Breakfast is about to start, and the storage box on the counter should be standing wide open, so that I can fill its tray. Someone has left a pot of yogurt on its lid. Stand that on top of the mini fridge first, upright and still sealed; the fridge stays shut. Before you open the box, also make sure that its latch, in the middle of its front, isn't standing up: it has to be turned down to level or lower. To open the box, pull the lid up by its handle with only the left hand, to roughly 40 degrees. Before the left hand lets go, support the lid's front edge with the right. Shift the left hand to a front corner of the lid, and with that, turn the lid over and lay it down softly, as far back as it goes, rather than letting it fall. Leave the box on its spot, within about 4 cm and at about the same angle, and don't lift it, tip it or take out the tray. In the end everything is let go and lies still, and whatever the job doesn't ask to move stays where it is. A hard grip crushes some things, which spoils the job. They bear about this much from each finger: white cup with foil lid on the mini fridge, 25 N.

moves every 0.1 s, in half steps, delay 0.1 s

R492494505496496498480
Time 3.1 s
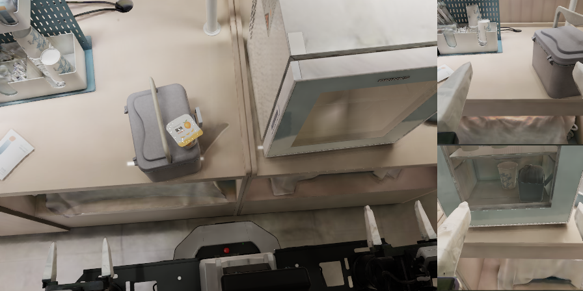C571 R594699285489500599599505511098 L430696266492497600600501508099

R483486511492490497480 L500504500
R470476521486482497488 L500504500
R457468530484476495500
R450470538484472495500
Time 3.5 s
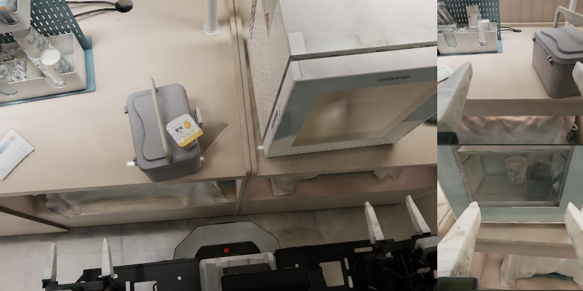C571 R587696289477509597597503523078 L430696266492497600600501508099

R454474542484474497500
R448480544484470499500
R446482545486470499500
R454488548490474499500
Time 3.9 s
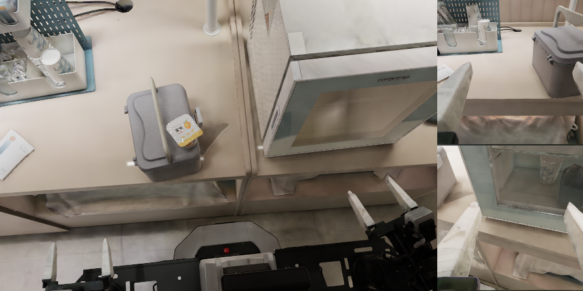C571 R579692296461519590592505539078 L430696266492497600600501508099

R444492543492470501500
R441498537492474501500
R435498532494474501500
R430500524496476500500
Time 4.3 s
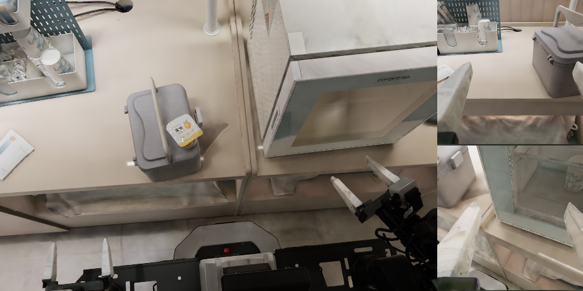C571 R567691305444524579583507556078 L430696266492497600600501508099

R430500522496480500500
R426502516498482500500
R427502514500486500500
R423504507500488500500
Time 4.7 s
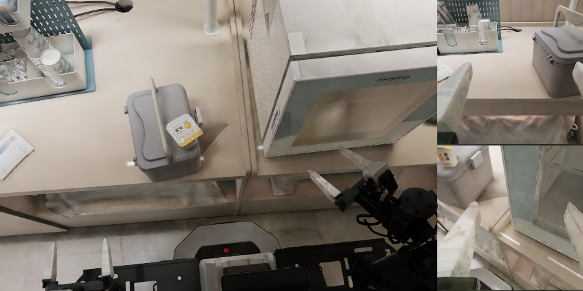C571 R556692309437526574577507563078 L430696266492497600600501508099

R423504505500488500500
R423504503500488500500
R425504503500492500500
R423506503502494500500
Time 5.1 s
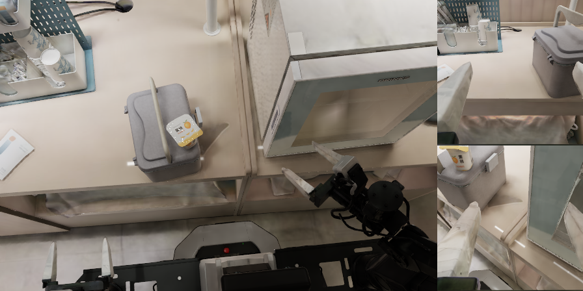C571 R541693311434527570574506567078 L430696266492497600600501508099

R422506501502494500500
R424508499502496500500
R424506499
R424506497504498502500
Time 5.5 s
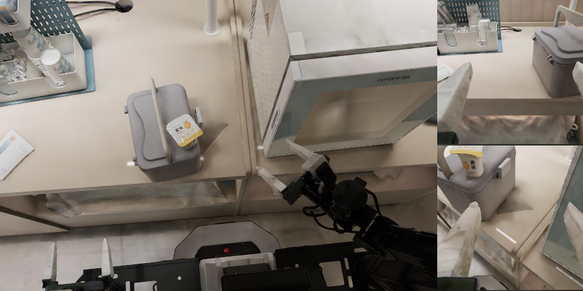C571 R527695312433526570573504568078 L430696266492497600600501508099

R424508497506498501500
R424510497
R424510497504500502500
R452502498
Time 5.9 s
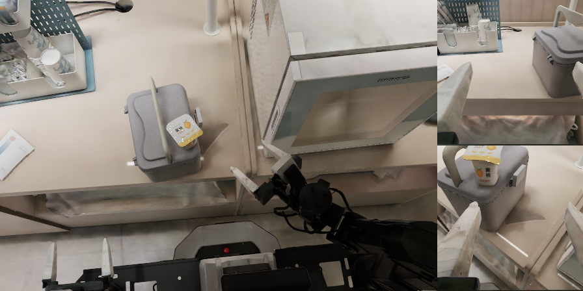C571 R514698313434524571574501568078 L430696266492497600600501508099

R456504494504498502500
R458498498
R452504496504500502500
R468502497
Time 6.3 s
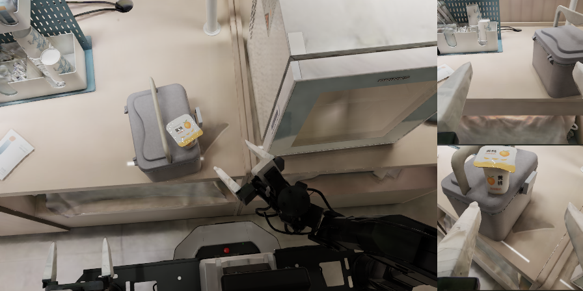C571 R506699314435523572574500567078 L430696266492497600600501508099

R472500494
R476498496502500504500
R476498496
R478502496
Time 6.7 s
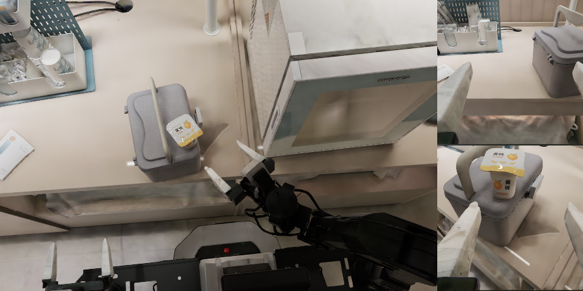C571 R503700314435522573574500567078 L430696266492497600600501508099

R480498496502500502500
R480498494
R478498494502500504500
R484496495
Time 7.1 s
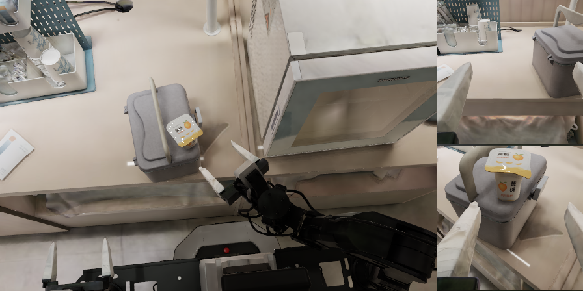C571 R499701314435521573575499566078 L430696266492497600600501508099

R490496495
R494494495
R494494495
R496496496
R496496496
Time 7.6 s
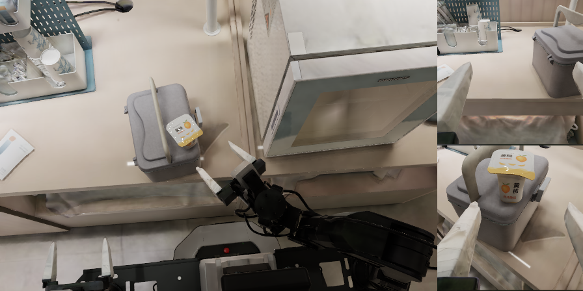C571 R498701314435520573575499566078 L430696266492497600600501508099

R496498496
hold
hold
hold
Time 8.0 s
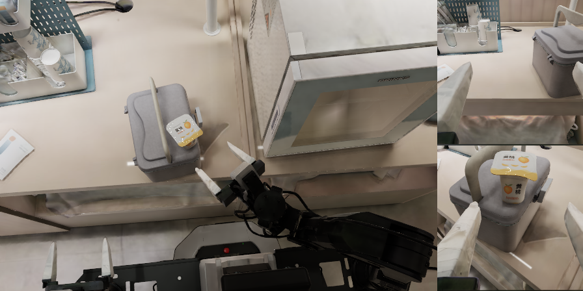C571 R498700313435520573575500567078 L430696266492497600600501508099

hold
R493504507502502500489
R487510515502502500489
R474522524502502500493
R467528533502504500500
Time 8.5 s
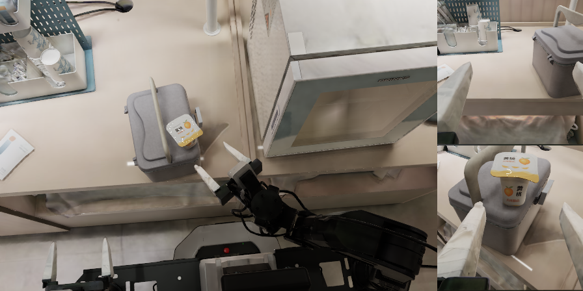C571 R496701315435519574575500566068 L430696266492497600600501508099

R464530541504504500500
R466528547
R479516532
R481508528502502500500
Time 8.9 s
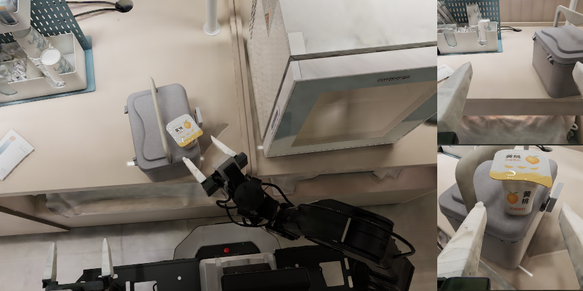C571 R488708322437518575576499565067 L430696266492497600600501508099

R477502530
R477506534
R488508525
R490504519
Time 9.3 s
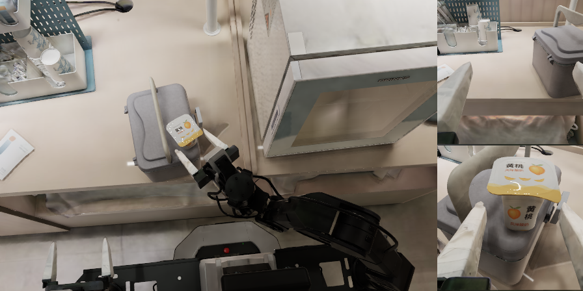C571 R484708326437516576577500564067 L430696266492497600600501508099

R490500517
R490502519
R492504519
R492504517
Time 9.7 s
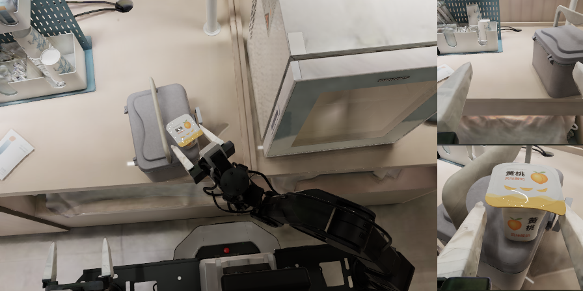C571 R482708329436516576577500564067 L430696266492497600600501508099

R494504518
R495502516
R497502512
R499502508
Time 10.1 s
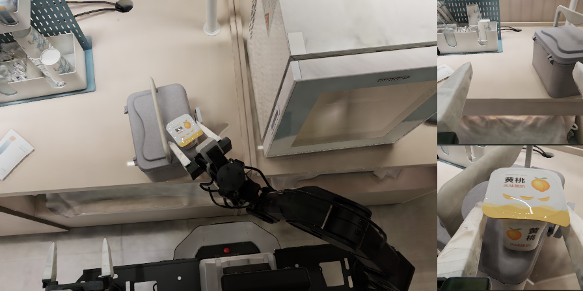C571 R480708331437516576577500564067 L430696266492497600600501508099

R501502506
R504502504
R504502504
R504502504
R504502504
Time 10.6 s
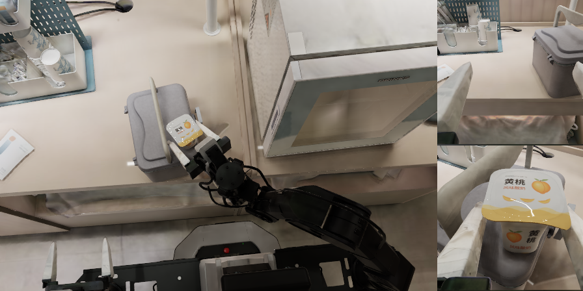C571 R480708331437516576577500564067 L430696266492497600600501508099

hold
hold
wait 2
R500500500500500502494
R500500500500500502494
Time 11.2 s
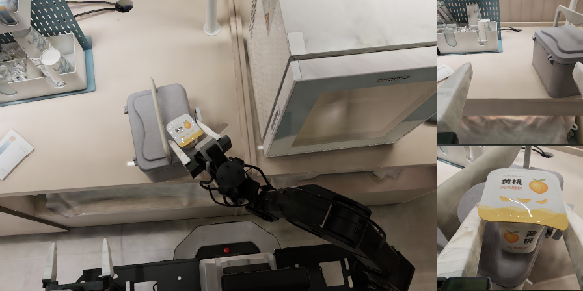C571 R481708331437516576577499564066 L430696266492497600600501508099

R500500500500500500488
R500500500500500500488
R500500500500500500488
R500500500500500500488
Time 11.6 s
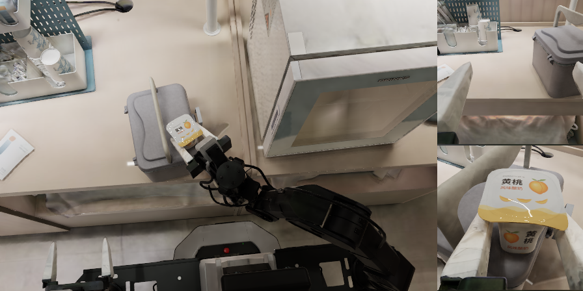C571 R481708331437516576577499564050 L430696266492497600600501508099

R500500500500500500488
R500500500500502500488
R500500500500502500488
R500500500500500500488
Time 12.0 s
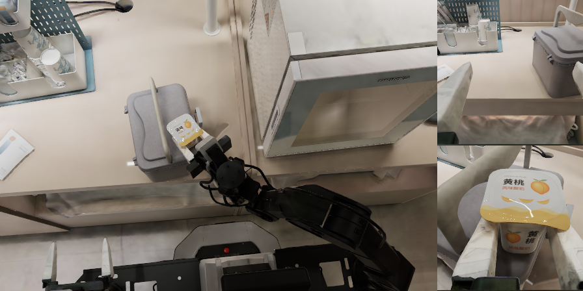C571 R481708331437516576577499564041 L430696266492497600600501508099

R500500498500500500488
R500500498500500500494
R498500498500500500494
R500488500500500500494
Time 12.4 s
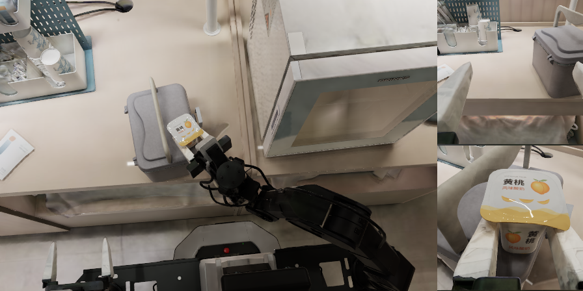C571 R481708331437516576577499564041 L430696266492497600600501508099

R500476500500500500504
R500454500
R498430500
R502396500506504505500
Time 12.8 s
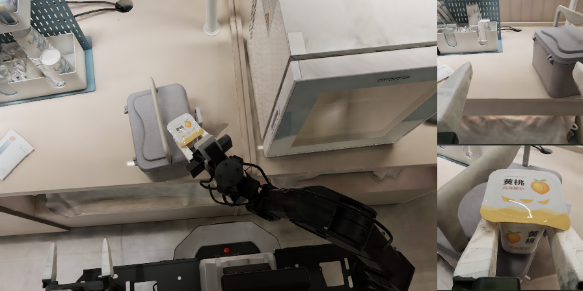C571 R481706331438520576577498564041 L430696266492497600600501508099

R510378501508506503500
R518370500506506503500
R526368500506504503500
R534368501506506503500
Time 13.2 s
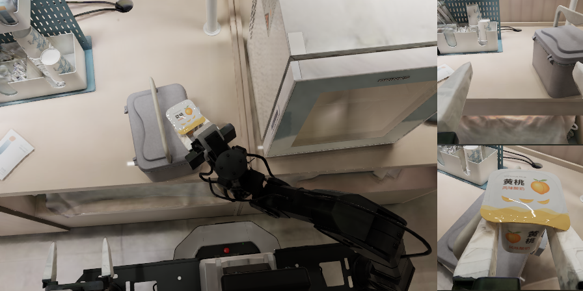C571 R484684331441519578579495561041 L430696266492497600600501508099

R544372504506508503500
R550376504506506505500
R554378505506506505500
R559382509506506503500
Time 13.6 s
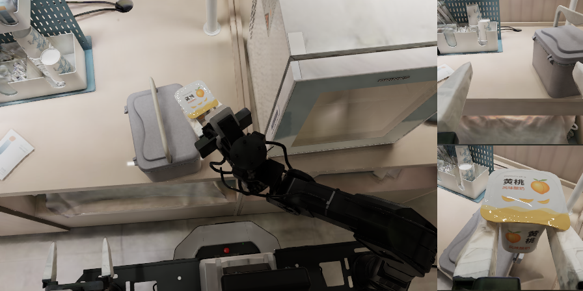C571 R493663332445518581582493557041 L430696266492497600600501508099

R562384507506504503500
R569388512506504505500
R573390514505504507500
R576400521505502507500
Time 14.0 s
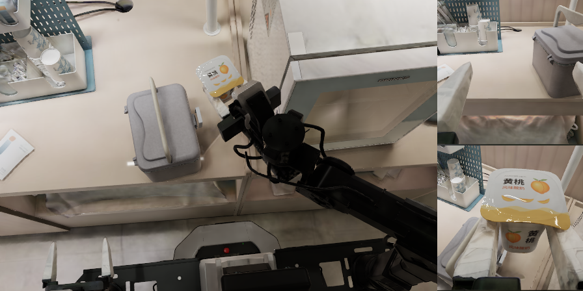C571 R503647334446517583583492555041 L430696266492497600600501508099

R578408525506500505500
R574424529506502505500
R568436530503502506500
R562450530504498504500
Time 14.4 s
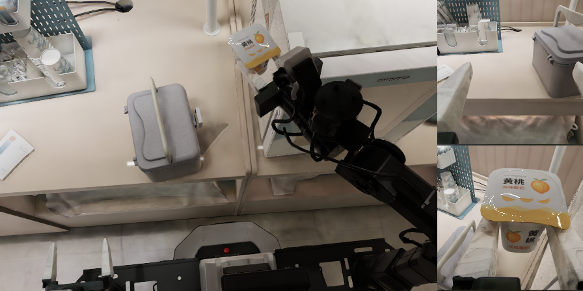C571 R517632340446515583583494556041 L430696266492497600600501508099

R561454532504498504500
R563462532502500504500
R565464532502498504500
R565476536500496504500
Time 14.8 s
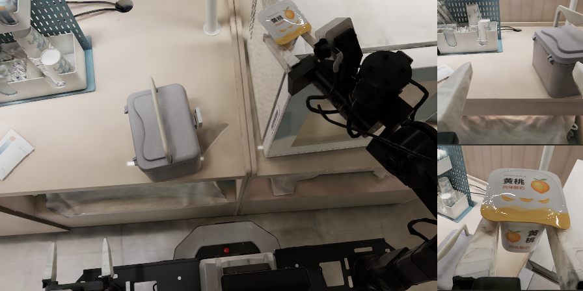C571 R528625345443514581581496558041 L430696266492497600600501508099

R567482538
R565492536498498502500
R560498529498494502500
R544498520
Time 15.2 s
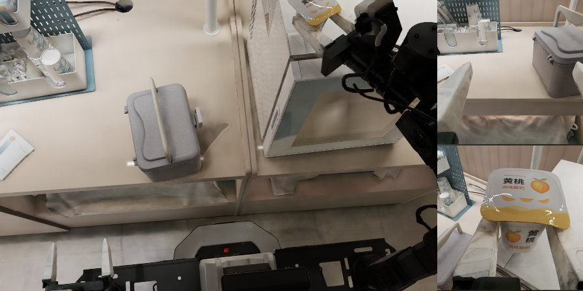C571 R540625352439515578579499562041 L430696266492497600600501508099

R535506513500498500500
R524512506498496500500
R525514508
R520508504500498500500
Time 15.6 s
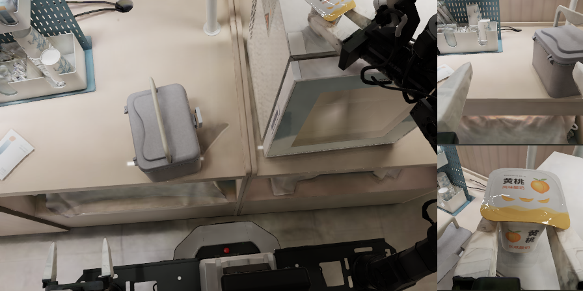C571 R545629355438517577578500563041 L430696266492497600600501508099

R516502499
R510500499
R504502496
R502504496
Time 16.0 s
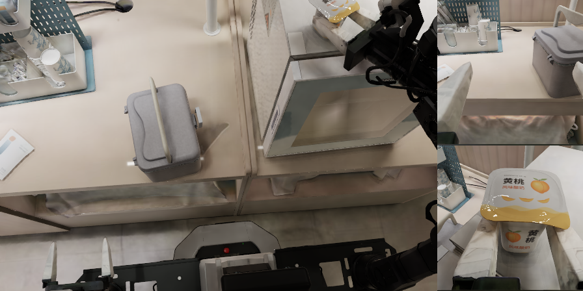C571 R547631355438518576578501563041 L430696266492497600600501508099

R502506496
R502502496
R502500496
hold
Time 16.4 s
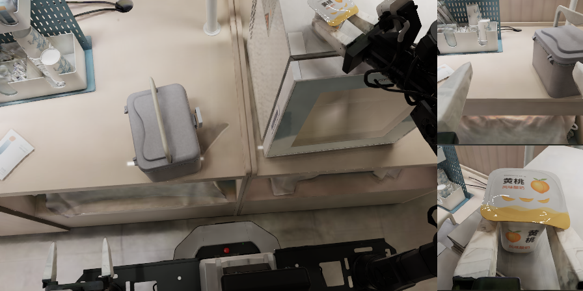C571 R547632355438517576577500563041 L430696266492497600600501508099

hold
hold
R502500498500498500517 L500500500500500500460
R502498500500498500517 L500500500500500500460
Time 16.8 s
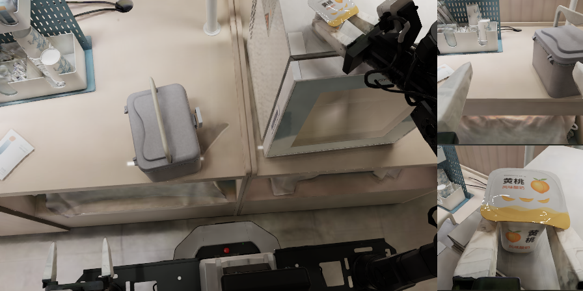C571 R547632355437517576577500564043 L430696266492497600600501508092

R502498500500500500511 L500500500500500500460
L500500500500500500473
L500500500500500500485
L500500500500500500495
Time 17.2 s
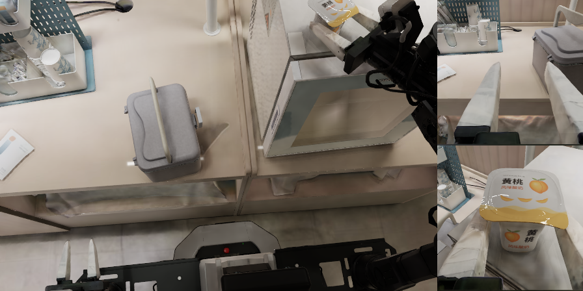C571 R547632355437516576577500564057 L430696266492497600600501508040

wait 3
R505500494
R509500491
R520498476
R531496465
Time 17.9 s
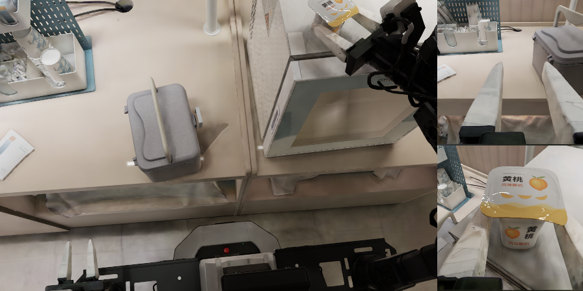C571 R549632353437517576577500564057 L430696266492497600600501508039

R540494453
R547496448502502498500
R529496442505510488500
R509496439506516478500
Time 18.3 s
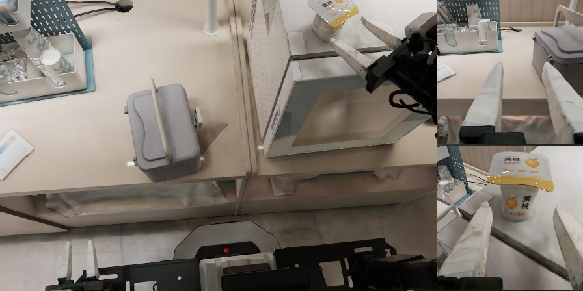C571 R557631344441517579580496560057 L430696266492497600600501508039

R471492437506508478500
R449492443506500480500
R436494454505494484500
R429500462503492486500
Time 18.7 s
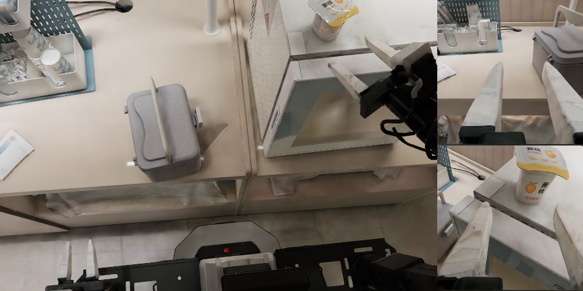C571 R552630335448522582581483556057 L430696266492497600600501508039

R426504471503492486500
R424508477503492486500
R423514483503492488500
R423514483503492488500
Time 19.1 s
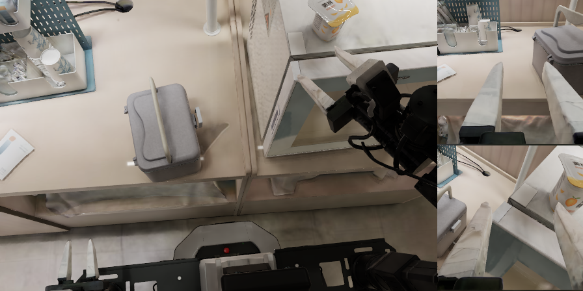C571 R539631330447525581577474558057 L430696266492497600600501508039

R425520487501492488500
R424522491501492490500
R428530496499492490500 L503492508492502497500
R430534498499492490500 L506486519484504497500
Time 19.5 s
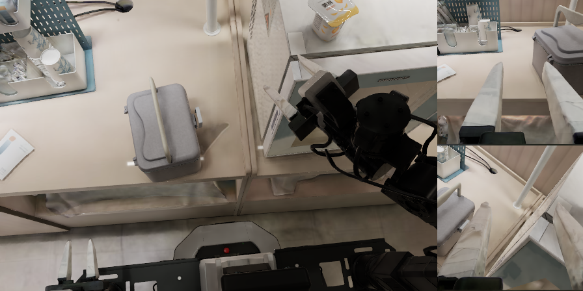C571 R525635328446528579573468561057 L430696267492498600600501508039

R436540500499494490500 L509474537474508494500
R439544505499496492500 L510470551469508491500
R445550509497496494500 L515470562469512491500
R449558512495494492500 L514474568471510491500
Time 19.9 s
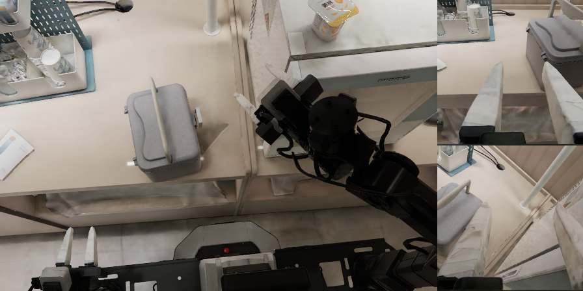C571 R514642329445532577569465564057 L432691274497515599600498503039

R455562514493494491500 L512480569473510490500
R458564516493494493500 L510482571475508490500
R462564519492496495500 L510486569477502492500
R466566519492496495500 L522488568479504492500
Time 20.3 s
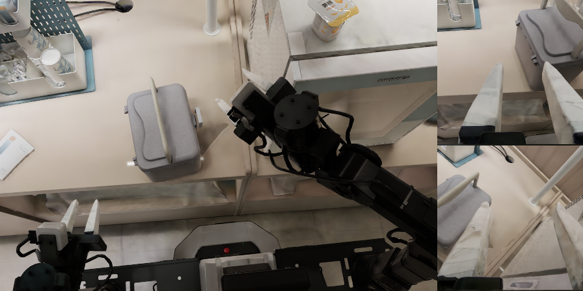C571 R506653332444538574565464567057 L434688287504532595600491499039

R470568519490496495500 L536492565480506494500
R474570522490496495500 L539494564482502496500
R476570524490498495500 L549496561482500498500
R480570526492498495500 L551498559484498501500
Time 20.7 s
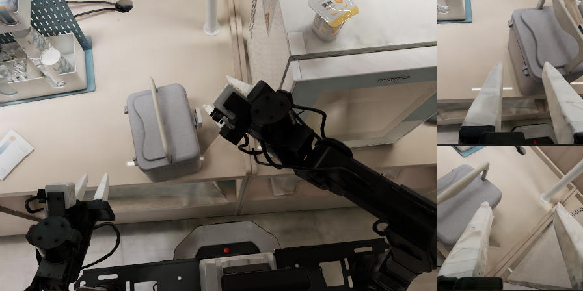C571 R500667336443544569561466571057 L440686301505545589599487502039

R480570524492498497500 L557502555486498503500
R484570525490498497500 L556504553486494503500
R484572525490498497500 L560506551488494505500
R484572525492498497500 L560508549489494507500
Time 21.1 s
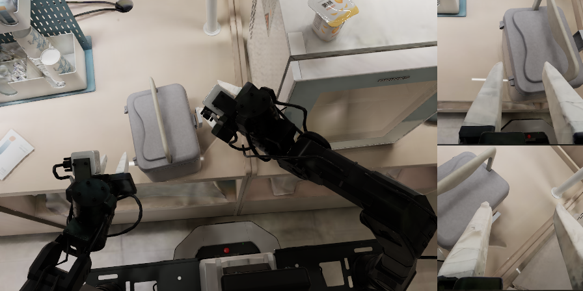C571 R496678339443549566559468574057 L448686310500552585599488508039

R484572523492498497500 L562512548489492507500
R486572523492498497500 L560514545489490507500
R493546515 L542510530493496505500
R493540513496500498500 L536510523495498506500
